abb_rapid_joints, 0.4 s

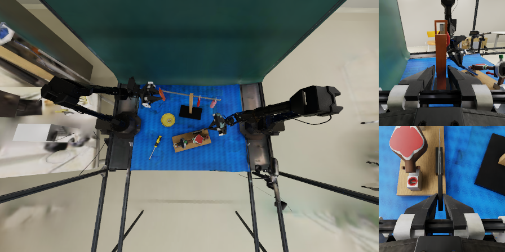R joints -6 -4 65 -47 -21 30, -19 -143 54, -19 69 -70, 97 25 -1, 8. L joints 65 0 63 -108 88 155, 145 179 212, -15 -98 11, -99 15 -1, 18. Camera -158 7 802, 20 0 -98, 1 -100 0
T_ROB_R: MoveAbsJ [-5.6,-3.7,65.3,-46.7,-21.4,30.2], vmax, fine, tool0;
T_ROB_R: g_MoveTo 8.3;
T_ROB_L: MoveAbsJ [64.6,-0.1,63.3,-107.8,88.3,154.6], vmax, fine, tool0;
T_ROB_L: g_MoveTo 18.3;

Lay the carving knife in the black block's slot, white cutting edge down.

T_ROB_R: g_MoveTo 0.0;
T_ROB_L: MoveAbsJ [63.9,-0.2,63.7,-108.9,88.8,154.5], vmax, fine, tool0;
T_ROB_L: g_MoveTo 5.9;
